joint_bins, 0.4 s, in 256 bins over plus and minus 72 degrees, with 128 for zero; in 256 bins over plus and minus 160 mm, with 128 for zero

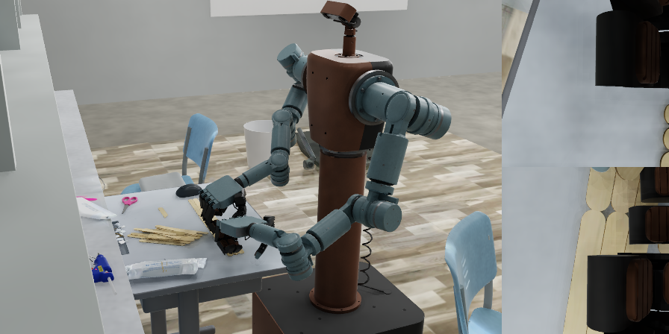R joints 138 -128 -31 16 -5 -53 -75, 448 63 29, -25 -4 -97, -93 28 23, 15, tips -72 -80 101, -73 -110 110, -47 -110 103, -14 -82 63, 5 -92 53. L joints -112 -77 -103 48 -87 -91 -67, 434 233 26, -5 9 -99, 59 -80 -10, 78, tips -76 68 112, -90 156 115, -67 171 112, -12 83 61, 8 92 53. Camera 938 1682 849, -32 -88 -34, -94 34 0

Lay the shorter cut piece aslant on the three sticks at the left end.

128 128 128 128 128 128 128 24 128 128 128 128 128 128 128 128 128 128 128 128 128 128 128 127 128 128 124 129 129 131 135 128 128 128 128 128 128 128 128 128 128 128 128 128 128 128
